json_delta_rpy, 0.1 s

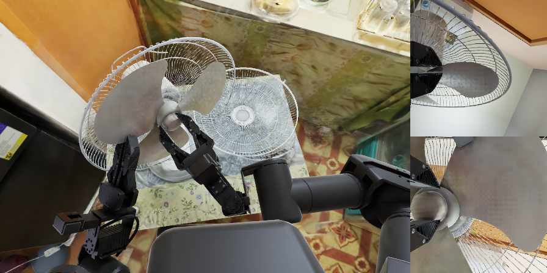R 375 106 378, 78 61 -14, 63 -76 17, 46. L 314 199 406, 88 -22 42, -40 -81 42, 11. Camera 143 21 898, 35 1 -94, 2 -100 0

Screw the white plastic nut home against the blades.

{"right": {"position": {"x": 0.0, "y": -0.5, "z": 0.1}, "rotation": {"roll": 9.1, "pitch": 7.2, "yaw": -1.3}, "grip": 0.30}, "left": {"position": {"x": -0.4, "y": -0.4, "z": 0.7}, "grip": 0.00}}
